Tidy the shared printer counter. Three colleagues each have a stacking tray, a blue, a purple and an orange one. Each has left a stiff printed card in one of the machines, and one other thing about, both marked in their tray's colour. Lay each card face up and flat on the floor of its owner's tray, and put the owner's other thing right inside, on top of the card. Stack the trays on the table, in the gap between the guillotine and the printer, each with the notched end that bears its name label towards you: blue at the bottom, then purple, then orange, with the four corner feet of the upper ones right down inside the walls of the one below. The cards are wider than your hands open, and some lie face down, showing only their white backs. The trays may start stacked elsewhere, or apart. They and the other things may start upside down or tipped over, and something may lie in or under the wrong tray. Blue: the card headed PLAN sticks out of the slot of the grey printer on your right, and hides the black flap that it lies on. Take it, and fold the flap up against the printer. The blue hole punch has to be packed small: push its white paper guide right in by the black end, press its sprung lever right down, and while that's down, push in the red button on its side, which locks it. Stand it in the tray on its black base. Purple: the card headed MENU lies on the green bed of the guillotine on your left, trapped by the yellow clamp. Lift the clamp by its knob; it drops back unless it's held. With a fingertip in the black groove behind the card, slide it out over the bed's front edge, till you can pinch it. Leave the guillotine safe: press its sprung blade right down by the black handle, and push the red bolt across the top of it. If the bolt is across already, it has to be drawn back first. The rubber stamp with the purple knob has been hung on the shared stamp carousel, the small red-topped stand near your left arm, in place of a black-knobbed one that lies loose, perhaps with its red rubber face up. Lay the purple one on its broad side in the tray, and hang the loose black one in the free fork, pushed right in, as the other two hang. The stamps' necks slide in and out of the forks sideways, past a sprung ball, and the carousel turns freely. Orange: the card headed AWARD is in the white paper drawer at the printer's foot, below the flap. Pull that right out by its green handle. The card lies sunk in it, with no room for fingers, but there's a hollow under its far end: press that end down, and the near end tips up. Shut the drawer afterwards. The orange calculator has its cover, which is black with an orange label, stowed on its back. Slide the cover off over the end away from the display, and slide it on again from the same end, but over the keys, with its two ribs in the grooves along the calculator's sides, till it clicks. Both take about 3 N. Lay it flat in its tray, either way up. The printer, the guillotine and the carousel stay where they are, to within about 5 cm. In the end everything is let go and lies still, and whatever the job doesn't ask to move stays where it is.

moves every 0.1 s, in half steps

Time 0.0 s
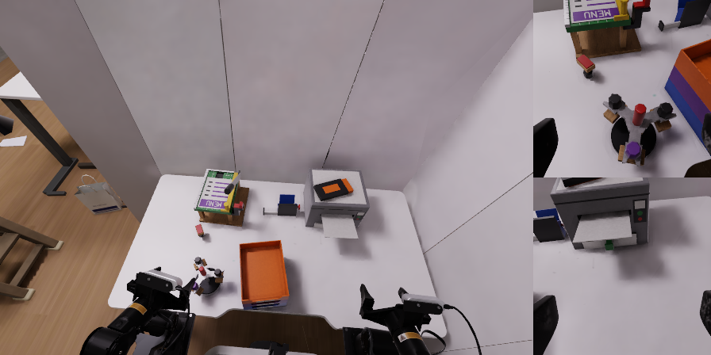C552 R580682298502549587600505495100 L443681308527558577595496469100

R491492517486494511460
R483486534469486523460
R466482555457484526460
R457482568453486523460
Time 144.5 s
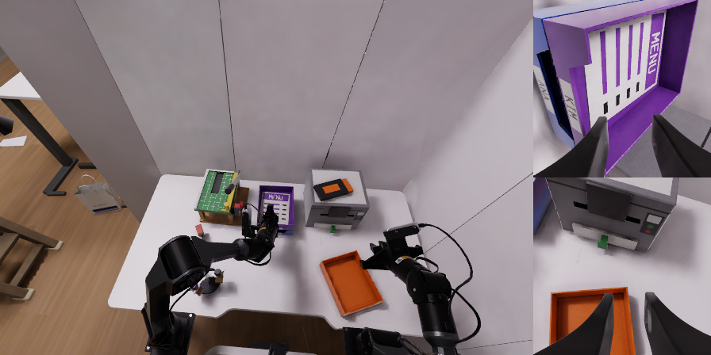C552 R582679327497572569596483522021 L508714369521562575502423563030

L502484487
L504494491
L505494492
L505494492
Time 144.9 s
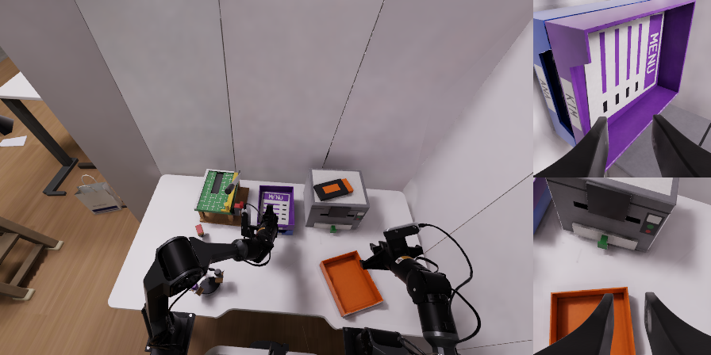C552 R582679327497572569596483522021 L508713368520563575503423563030

L506494494
L506494494
L504498495
L503498498
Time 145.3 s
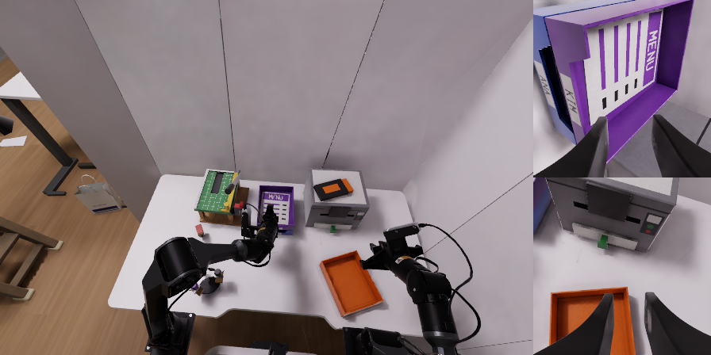C552 R582679327497572569596483522021 L508713368521562575502423563030

hold
hold
R471506515502488503515 L507472500506514499510
R444512531502478508515 L510444501514528496510
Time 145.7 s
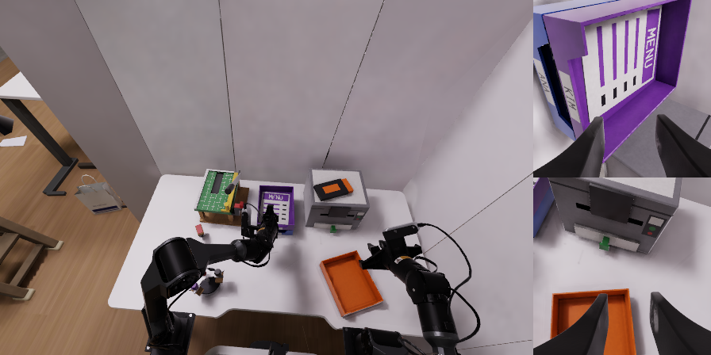C552 R581679327496572569596483523029 L508712367522562575503423563035

R400524555504460514507 L513402502525552499505
R369534573504448519500 L513374502534570503500
R349540583505440520500 L509366499540584516500
R344538586508438521500 L505370497542590528500
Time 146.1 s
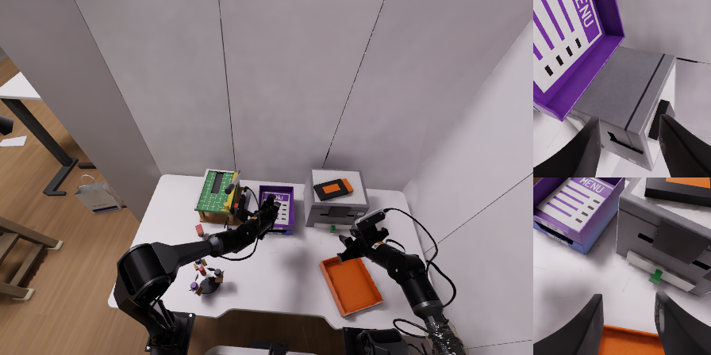C552 R560685338468569565586491551036 L512689368552549570526413542040

R343536584508440521500 L478394490543586549500
R344532586511440522500 L453412488544582562500
R343526589511440522500 L411436488541570576500
R343522589512438523500 L380454490540562586500
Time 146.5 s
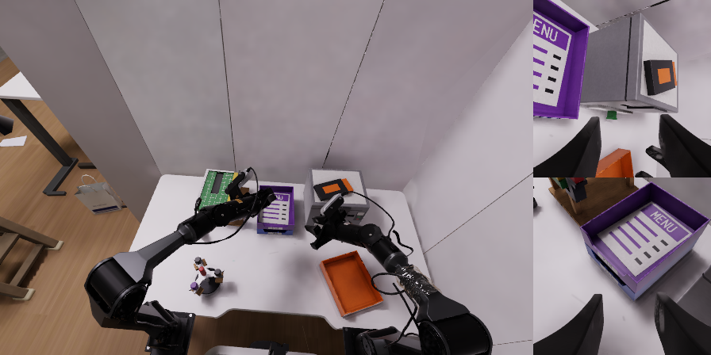C552 R535693353441563551564498577036 L505674367564554555564423502040

R340522586512436523500 L355474503529546592500
R334522578511432526500 L343484514524534595500
R338520571509434527500 L356488528515520584500
R343518568508434525500 L369490534511510573500
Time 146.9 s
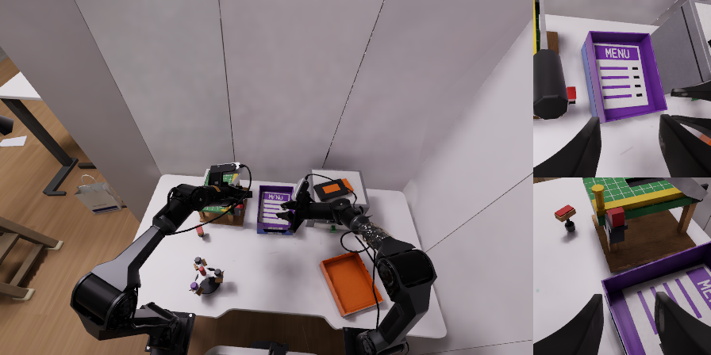C552 R514698366423554533539499592036 L484671368546572552589459479040

R358514559507442524500 L404490530505504551500
R374512550506446522500 L431496525503500536500
R405510531505456516500 L462502518500498519500
R430508516502466511500 L481504511499498510500
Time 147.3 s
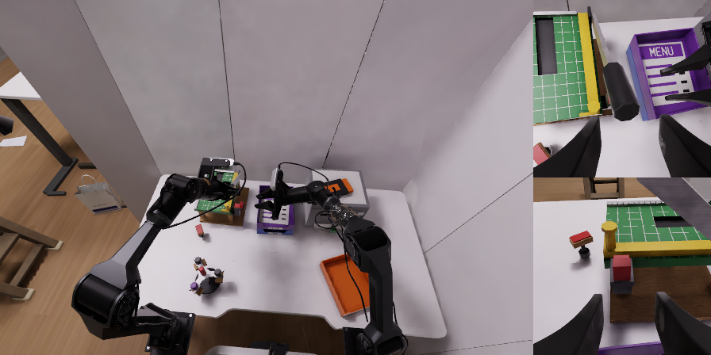C552 R492702378411543510510497599036 L471669371529579553595481476040

R462502502498478508500 L492504510
R480496493497486507500 L494502510
R491494489498492504500 L494502510
R494494490499494503500 L496502509
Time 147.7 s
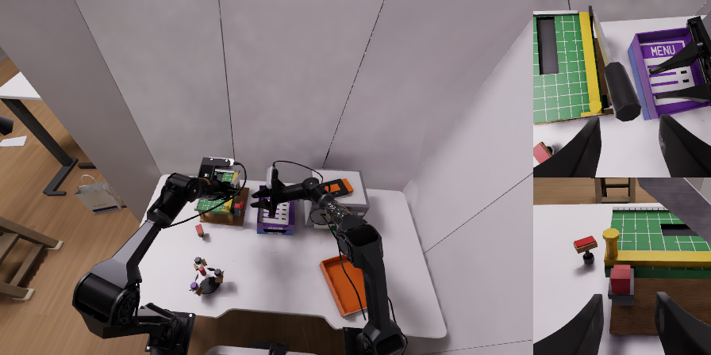C552 R489703379409542505505498600036 L471670372529580553595482476040

R494496490499494503500 L497502507
R494494490499494503500 L498502504
R495496491
R497498495
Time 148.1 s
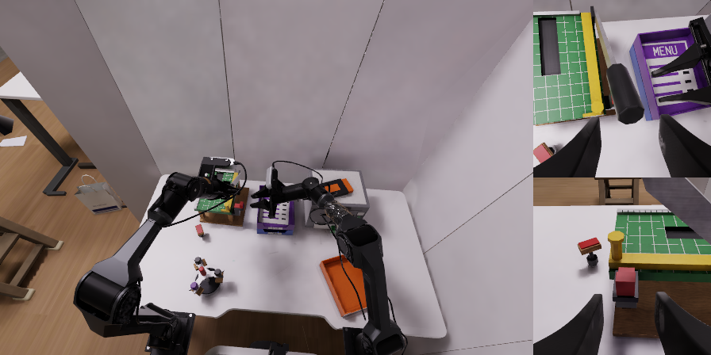C552 R488702378409541503503498600036 L471670372528580553595482476040

hold
hold
hold
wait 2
R479508501 L505516513
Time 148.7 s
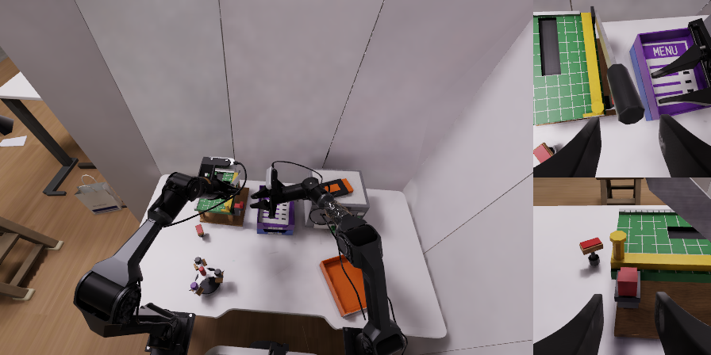C552 R488703377409541503502498600036 L471670372528580553595482476040

R462520502 L510534524
R450528502 L515542533
R448530506 L516546535
R458522508 L512538528
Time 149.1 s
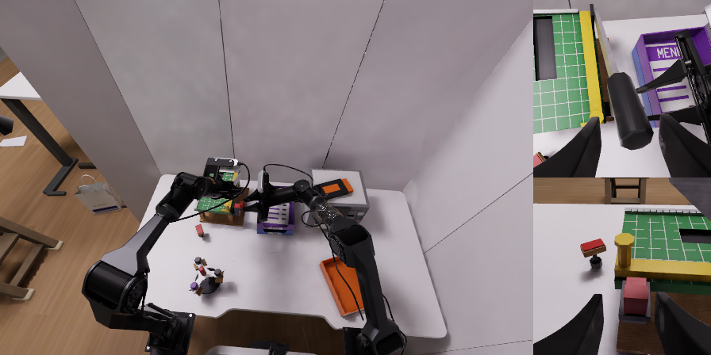C552 R481707376409541501499497600036 L473676376527581552596482477040

R468514510 L511530522
R483506510 L508516514
R493500511 L506508506
R499498510 L504504502
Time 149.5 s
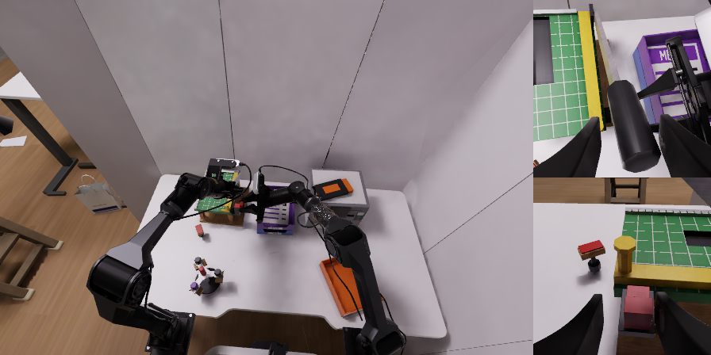C552 R477709376409541501499497600036 L473679379527581552596483477040

R499498510 L501504502
R501498509498504501495 L501502502502498499495
R501498509498504501495 L503502501502500499495
R500500507498504501492 L503502501502500499492
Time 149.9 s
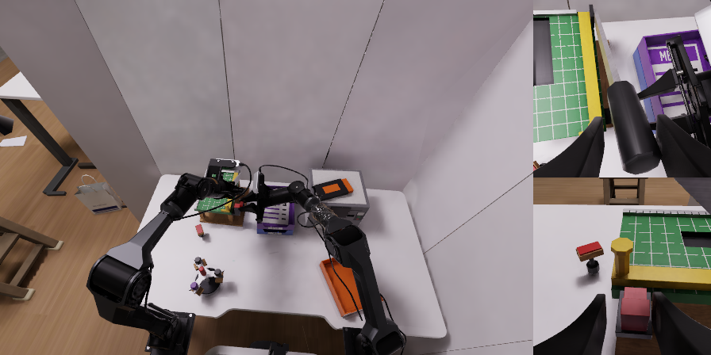C552 R477709377409541501500497600030 L473679379527580553596483477034

R501500506498502501492 L501500502502500499492
R502500503500502500492 L500500500500500500492
R501500502500500500492 L500500500500500500492
R501500502500500500492 L500500500500500500492
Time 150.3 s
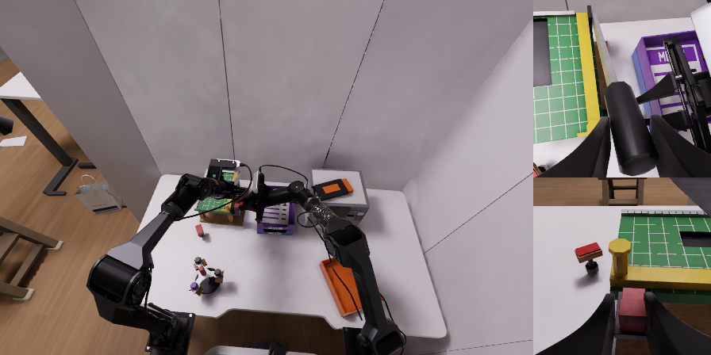C552 R477709377409541502501498600019 L474680379528580553596482476027

R502500503500500500492 L500500500500500500495
R502500503500500500495 L500500500500500500495
R502500503500500500495 L500500500500500500506
R501500502500500500506 L499522487
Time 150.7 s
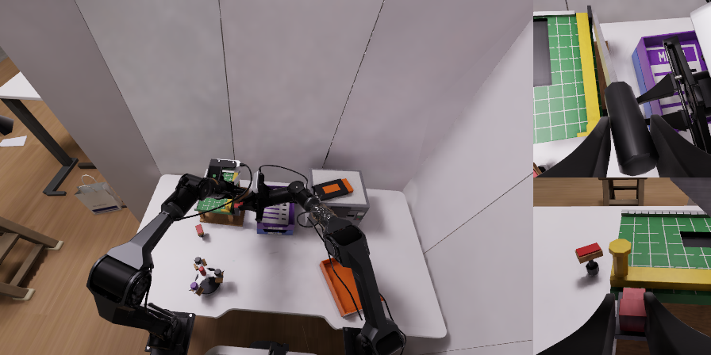C552 R477709377409541501501499600019 L474680379528580553596483476027

L496542474
L496562465
L494578459
L492592456489498502500
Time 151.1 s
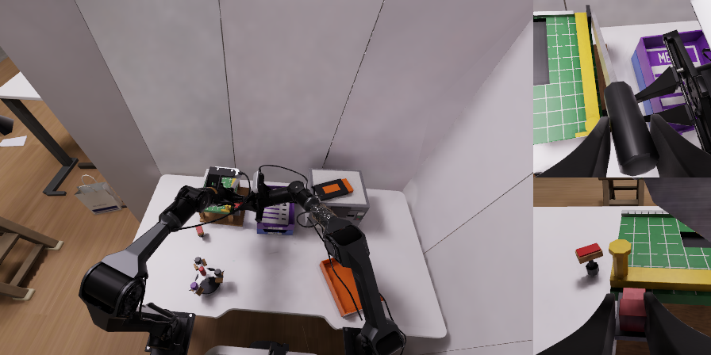C552 R477709377409541501501499600019 L474683377529576558595483475027

L490606452486498504500
L490620452481498504500
L490632452477496504500
L491640457475496505500
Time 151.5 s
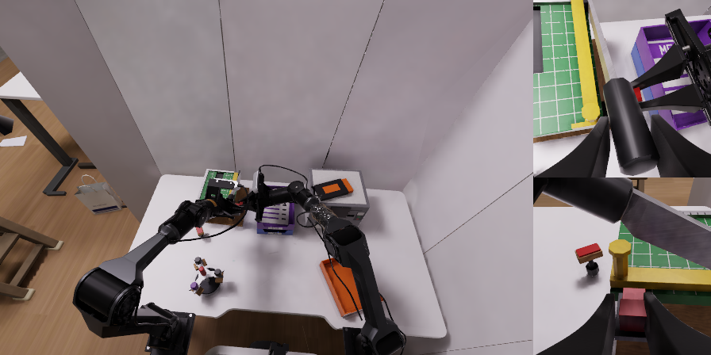C552 R477709377409541501501499600019 L473689373531572562595483473028

L488642461477496504500
L490642468477496504500
L493638476479496503506
L492616484483494503500
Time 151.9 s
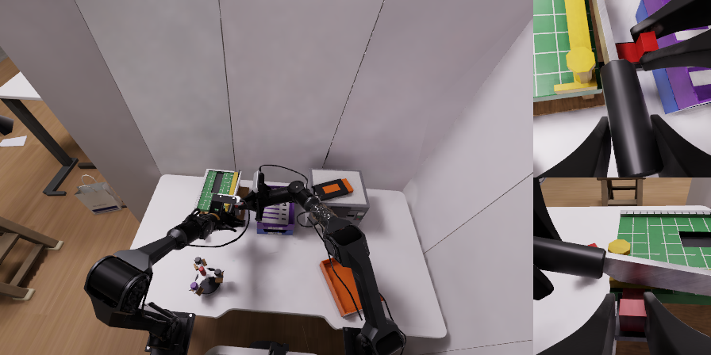C552 R477709378409541502502499600019 L474707368530577557595482474026

L490590492488496503500
L487558498494496501506
L487550501494496501500
L483536503496494500500
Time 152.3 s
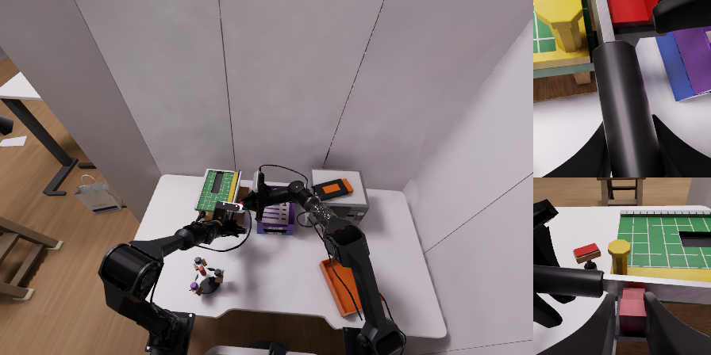C552 R477709378409541502502499600019 L475718367529579553595483473022

L483524503497492499506
L484514505497492499500
L482512506497492499500
R495500499 L484512505497494499500
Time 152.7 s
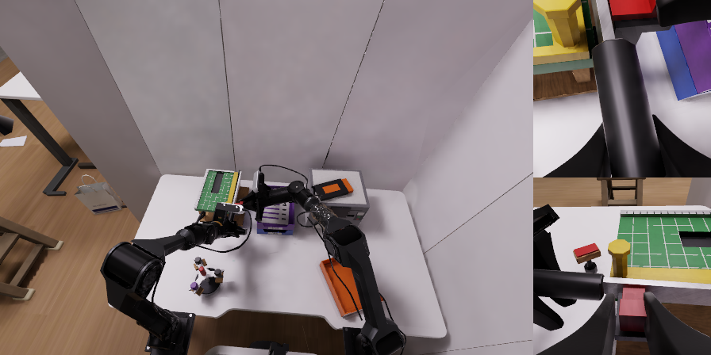C552 R477709378409541502502499600019 L475720366529579553595483473022

R490498499 L484512505497494499500
R487498501 L484510505497494499500
R482498501 L484510505497494499500
R479498503 L484510505497494499500
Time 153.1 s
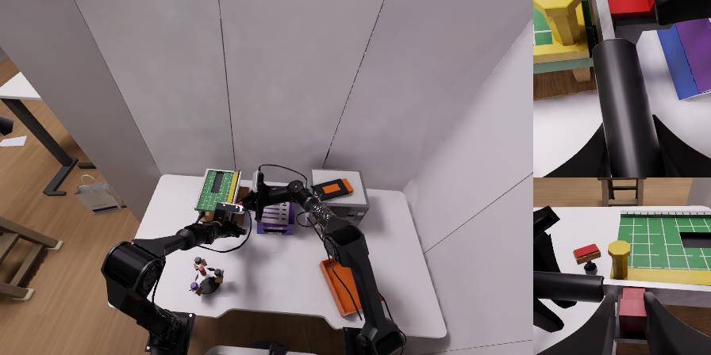C552 R476709378409541502501499600019 L474720367529580553595483473022

R476498503 L486510504497494499500
R478498502 L488508503497494499500
R481498500 L491506501
R483498499 L493506500
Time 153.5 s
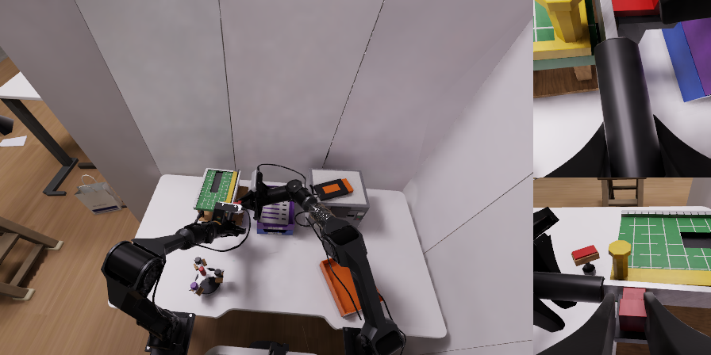C552 R475709379409541501501499600019 L473721367528580553595483475021

R485498498 L495506499
R485498498 L495504499
R485498498 L497504499
R487498498 L497504499
R489498497
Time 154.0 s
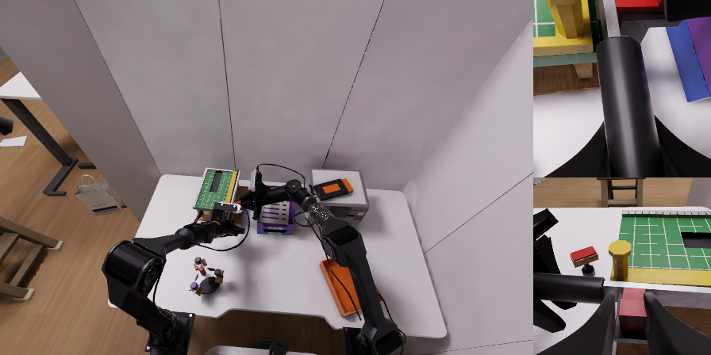C552 R475709379409541502501499600019 L472721367527580553596483476021

R491498496
R493498497
R493498497 L503500498
R495498496 L503500498
R495498496 L503500498
R495498496 L503500498
R495498496
R495498496
R495498496
R495500496
R495498496
R495498496 L503500498500502500490
R495498496
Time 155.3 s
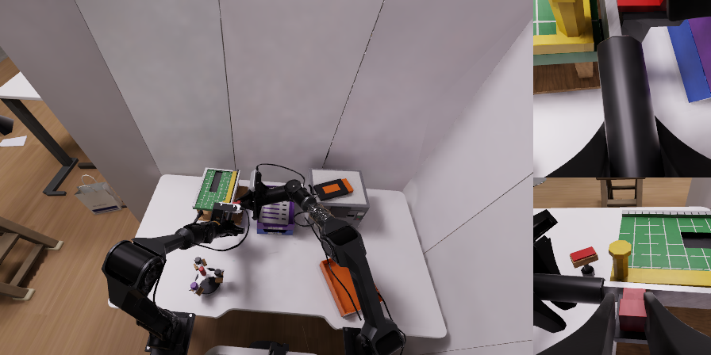C552 R474709379409541502502499600019 L472721368527580553596483477021

R495500496
R495498496
R495498496
R495500496 L500508500
R495498496 L500514500
R495498496 L500520500
R495500496 L501522502
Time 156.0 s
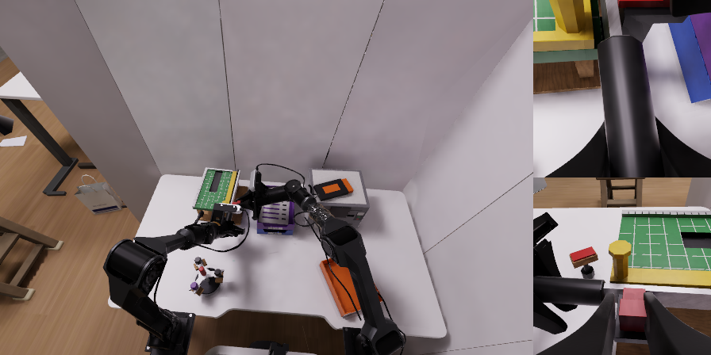C552 R474709379409541502502499600019 L472723368527580554596484477020

R495500496 L501524502
R498500497 L503524501
R507500496 L502516503
R509500495 L501508502
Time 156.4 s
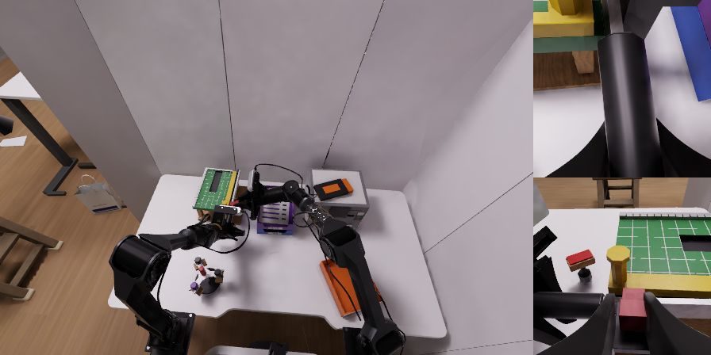C552 R472709379409541504503498600019 L472726368527580554596483477020

R509500495 L501504502
R509500495 L503504501
R507500496 L503504501
R507500496 L501504502
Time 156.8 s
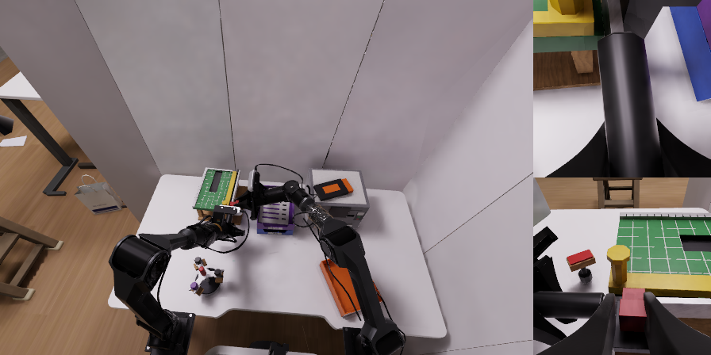C552 R473709379409541504503498600019 L472726368527580554596483477020

R507500496 L501504502
R504500495 L501504502
R502500496 L501504502
L501504502
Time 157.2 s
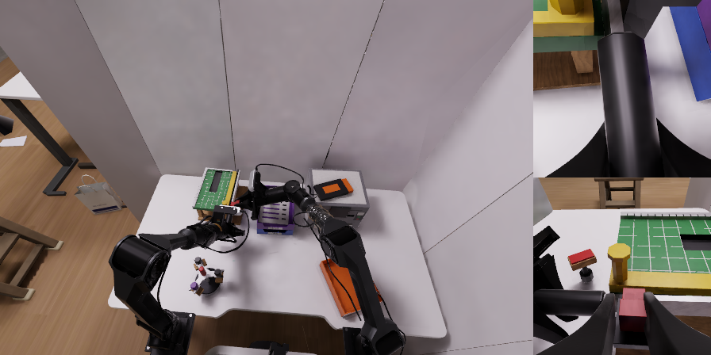C552 R473709379409540503503499600019 L472726368527580554596483477020

L501504502
L501504502
L503504501
L503504501
